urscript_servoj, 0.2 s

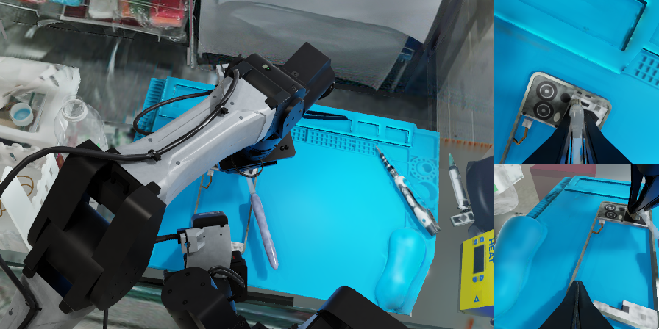R joints 54 115 35 48 32 19, 317 37 21, 85 27 -45, 30 -95 -1, 0. L joints -34 144 127 -64 -13 -55, 454 -9 30, 24 11 -96, 37 -93 -1, 12. Camera 0 3 852, 47 -2 -88, 12 -99 9
servoj([0.9461, 2.0071, 0.6188, 0.8311, 0.5605, 0.3325]) # right
rq_move(255) # right
servoj([-0.5931, 2.5184, 2.2188, -1.1241, -0.2290, -0.9574]) # left
rq_move(224) # left

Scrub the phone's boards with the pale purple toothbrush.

servoj([0.9439, 2.0122, 0.6063, 0.8172, 0.5488, 0.3298]) # right
servoj([-0.6060, 2.5547, 2.2501, -1.1433, -0.2011, -0.9930]) # left
rq_move(255) # left
